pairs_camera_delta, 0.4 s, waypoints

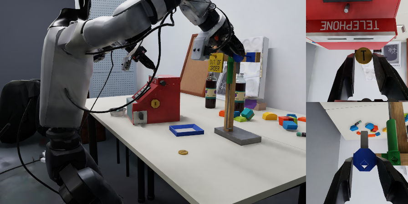R 217 -125 628, 71 59 39, -36 -17 92, 34. L -3 -139 981, 69 65 31, -25 -19 95, 25. Camera 259, -1 -98 -19

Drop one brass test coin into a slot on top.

R: position x=+2 y=+2 z=+2 rotation rx=-0.4 ry=+0.0 rz=+0.0 grip=-33 | L: position x=+0 y=+0 z=+0 rotation rx=+0.1 ry=+0.0 rz=+0.0 grip=-5
